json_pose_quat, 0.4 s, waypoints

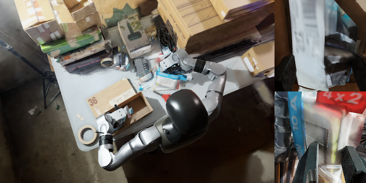R 357 -174 102, 38 -5 -92, 90 22 36, 23. L 159 250 41, 4 -25 -97, -99 -12 -1, 62. Camera 4 187 1072, 25 -10 -96, -39 -92 0
{"right": {"position": [0.357, -0.174, 0.102], "rotation": [0.169, 0.615, 0.764, 0.102], "gripper": 0.023}, "left": {"position": [0.159, 0.250, 0.041], "rotation": [0.081, 0.743, -0.657, 0.098], "gripper": 0.062}}

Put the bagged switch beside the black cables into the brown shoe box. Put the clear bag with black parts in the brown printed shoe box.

{"right": {"gripper": 0.000}, "left": {"position": [0.153, 0.252, 0.037], "rotation": [0.086, 0.747, -0.653, 0.088], "gripper": 0.021}}
